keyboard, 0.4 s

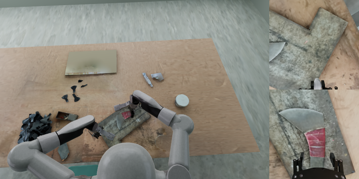R -40 1155 393, -20 98 -5, -25 0 97, 69. L -271 1160 221, 6 100 -3, -41 0 -91, 20. Camera 1216, 0 89 46, 100 0 0

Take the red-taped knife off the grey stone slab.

R> a7 f17 s3 i1 q1 l3 L> a13 s8 q4 x20
